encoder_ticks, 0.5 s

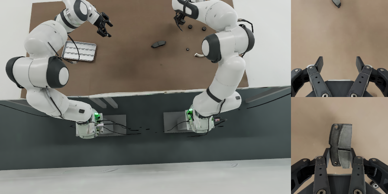R joints 3 24 5 -99 0 121 -35, 643 -302 78, -4 3 -100, 69 -72 -5, 43. L joints -16 2 1 -120 -35 119 104, 523 187 168, -7 -50 -86, -99 13 0, 76. Camera -177 -17 1162, 24 0 -97, -5 -100 -1
2084,2320,2106,927,2047,3427,1653,43,1864,2067,2056,687,1646,3397,3228,76

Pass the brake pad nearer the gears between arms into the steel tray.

2131,2288,2132,881,2009,3456,1650,3,1845,2092,2038,695,1638,3440,3194,77
